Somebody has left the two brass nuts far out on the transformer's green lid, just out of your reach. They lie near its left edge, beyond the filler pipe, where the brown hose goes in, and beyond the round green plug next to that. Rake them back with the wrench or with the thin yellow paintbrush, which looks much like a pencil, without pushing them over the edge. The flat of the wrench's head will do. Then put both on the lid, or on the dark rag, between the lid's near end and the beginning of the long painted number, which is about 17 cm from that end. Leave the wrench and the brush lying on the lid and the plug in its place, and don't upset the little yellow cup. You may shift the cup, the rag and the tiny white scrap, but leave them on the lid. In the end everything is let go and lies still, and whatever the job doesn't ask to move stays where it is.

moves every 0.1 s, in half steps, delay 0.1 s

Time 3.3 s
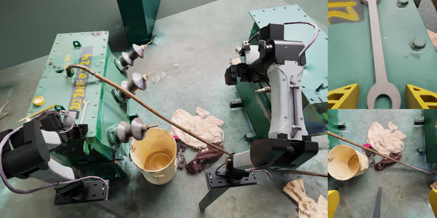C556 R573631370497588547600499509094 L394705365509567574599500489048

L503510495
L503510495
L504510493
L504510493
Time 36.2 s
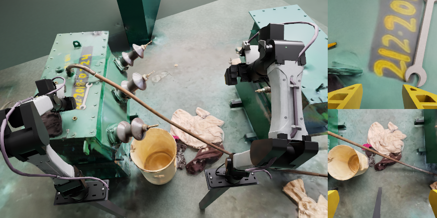C556 R573631370497588547600499509094 L373690392487581558597500523041

L411468614517524504500
L407464616518522505500
L403460619521522504500
L402458618521520504500
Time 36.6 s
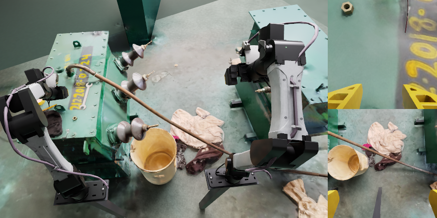C556 R573631370497588547600499509094 L359692410492579561599498515041

L401464615521520504500
L403468616521518504500
L430482595518516505500
L455494571516512505500
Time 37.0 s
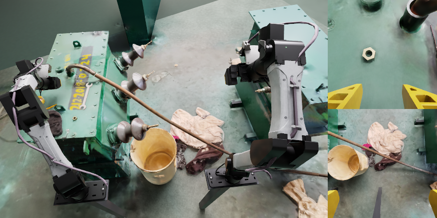C556 R573631370497588547600499509094 L344695428496576565600498509041

L476494549514510504500
L480486542512508503500
L485480535512508503500
L484476533512508503500
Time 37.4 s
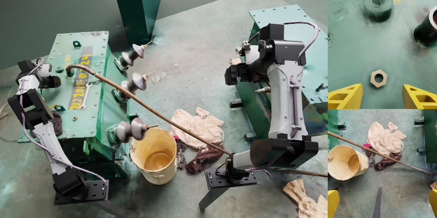C556 R573631370497588547600499509094 L341701434497575566600497508041

L488470523511506505500
L490464515511506505500
L491460511510506504500
L491458511511506505500
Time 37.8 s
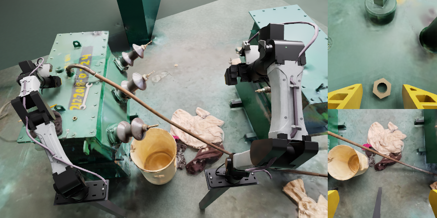C556 R573631370497588547600499509094 L340703435497575566600497507041

L491458511511506505500
L492462509510506504500
L495464508510504504500
L496472507508504503500
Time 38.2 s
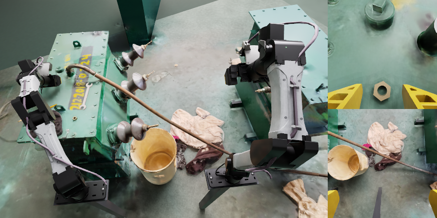C556 R573631370497588547600499509094 L340700437498573568600499505041

L497484501
L498486499
L496486500
L494488498
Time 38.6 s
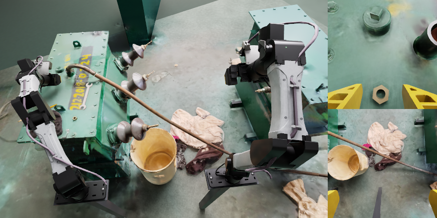C556 R573631370497588547600499509094 L341699437499572569600498504041

L494488498
L494488498
L496488500
L496488500
L497488501
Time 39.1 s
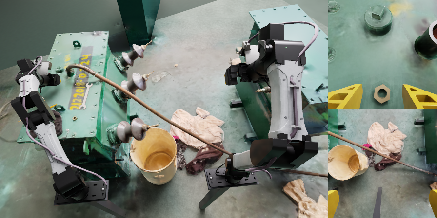C556 R573631370497588547600499509094 L340699437499572569600498504041

L500490500
L500490500
L500490500
L501494498
L501496498
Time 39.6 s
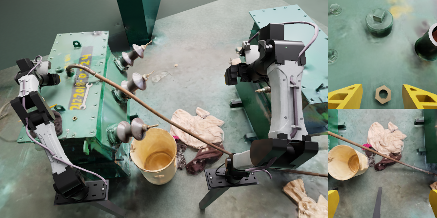C556 R573631370497588547600499509094 L340698437498571570600499504041

hold
hold
L501506498
L501508498
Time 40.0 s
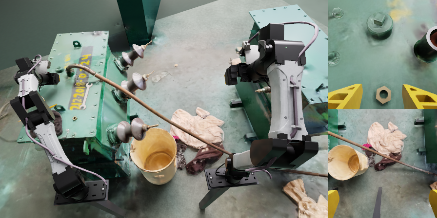C556 R573631370497588547600499509094 L340697437498571570600499504041

L501508498
L501522498
L501536498
L501544498
L503540499
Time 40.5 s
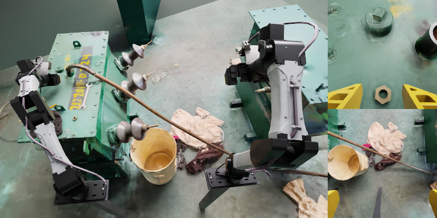C556 R573631370497588547600499509094 L340701437498571570600499504041

L502534501
L500532500
L500524500
L501524498
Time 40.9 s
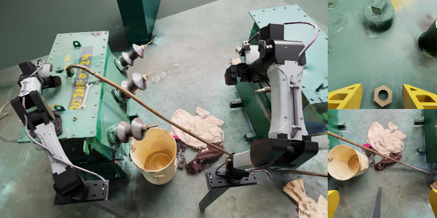C556 R573631370497588547600499509094 L340703437498571570600499504041

L501520498
L502516501
L501514503
L500516500
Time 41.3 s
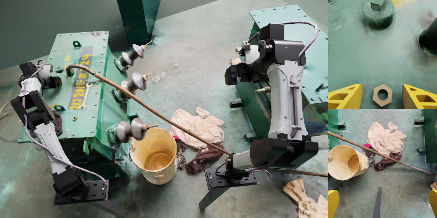C556 R573631370497588547600499509094 L340703437498571570600499504041

L502516501
L502516501
L500514500
L500514500
L502514501
L502514501
L500514500
L500512500
L500506500
hold
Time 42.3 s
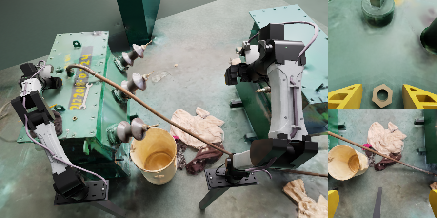C556 R573631370497588547600499509094 L340705437498571570600499504041

hold
L500502500500500500460
L500502500500500500460
L502502501498500499482
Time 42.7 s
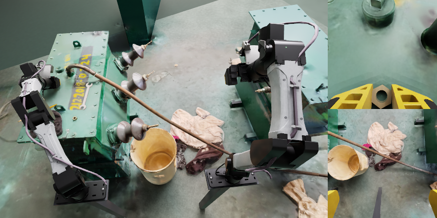C556 R573631370497588547600499509094 L340705437498571570600499504018

L502502501498500499482
L501502498498500499482
hold
hold
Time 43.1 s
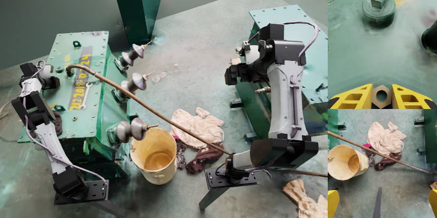C556 R573631370497588547600499509094 L340705437498571570600499504018

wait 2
L501486498
L501468498
L499440502
L495410508507500504490
L501384472510498506490
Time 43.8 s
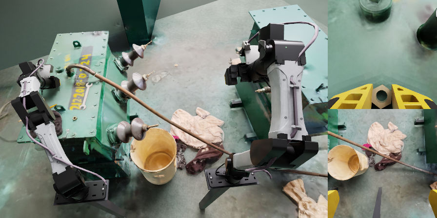C556 R573631370497588547600499509094 L341703435500575567600496504018

L510374433510498506490
L544388393507494504490
L560380387514492509490
L586404384514488509490
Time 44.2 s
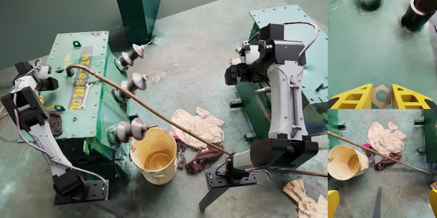C556 R573631370497588547600499509094 L348693421499575566600496506018

L599438385508486505490
L609464384505486503490
L614474388503486502490
L602470380505484503490
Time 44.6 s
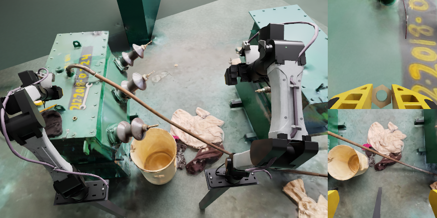C556 R573631370497588547600499509094 L365691400494575565599497512018

L590466377507482504490
L579468372507480504490
L577476371507480504490
L561514392508482505490
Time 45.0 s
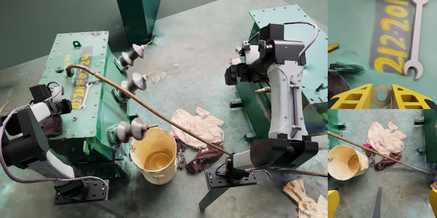C556 R573631370497588547600499509094 L381689378489577563598498519018

L547550414508484505490
L525566445503486502490
L513562465499490502490
L501536491503494502490
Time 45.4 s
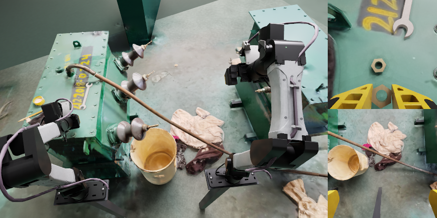C556 R573631370497588547600499509094 L387698368484574565597499524018

L503534492
L505530492
L505524492
L504516493
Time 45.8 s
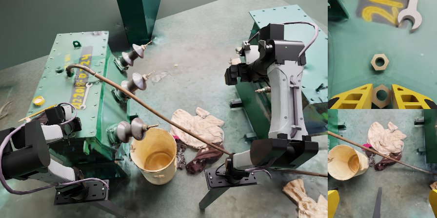C556 R573631370497588547600499509094 L387703368484575565597499525018

L504512493
L504506493
L504504493
L505504492502500501524
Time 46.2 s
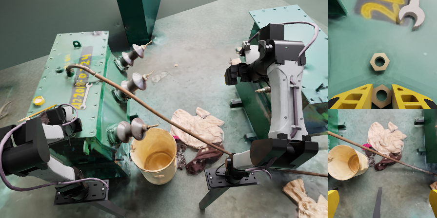C556 R573631370497588547600499509094 L387705368484574565597499525018

L505504492502500501524
L506504490502500501519
L506504490
L506504490
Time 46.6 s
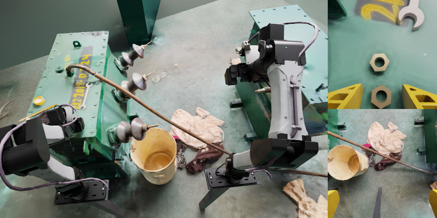C556 R573631370497588547600499509094 L387705368483573566597499525041

L505504492
L505502492
L504502493
L503502495
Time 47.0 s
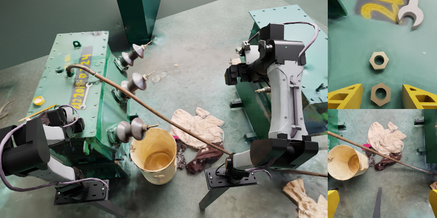C556 R573631370497588547600499509094 L387705367483573566597500525041

hold
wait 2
L501464498
L502428497
L500392496
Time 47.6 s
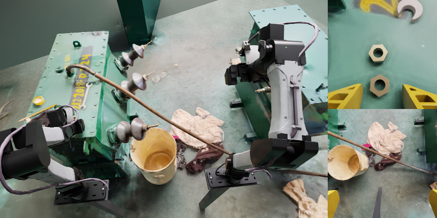C556 R573631370497588547600499509094 L389705362485579560597499526041

L494362506517500506500
L491346506524500511500
L494350494524500511500
L490388505522500509500
